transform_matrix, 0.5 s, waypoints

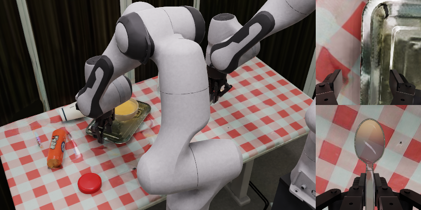R 405 -116 140, 0 2 -100, -90 -43 -1, 9. L 515 283 35, 0 0 -100, 63 -78 0, 55. Camera -538 626 1059, 69 -37 -63, -47 -88 0
right matrix: 0.432 -0.902 0.001 0.405 -0.902 -0.432 0.016 -0.116 -0.014 -0.008 -1.000 0.140; gripper: 0.009
left matrix: 0.778 0.628 0.001 0.515 0.628 -0.778 0.002 0.283 0.002 -0.001 -1.000 0.035; gripper: 0.055

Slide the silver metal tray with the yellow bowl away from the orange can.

right matrix: 0.433 -0.902 -0.004 0.390 -0.902 -0.433 -0.001 -0.126 -0.001 0.004 -1.000 0.146; gripper: 0.000
left matrix: 0.783 0.622 -0.004 0.522 0.622 -0.783 0.001 0.284 -0.002 -0.003 -1.000 0.027
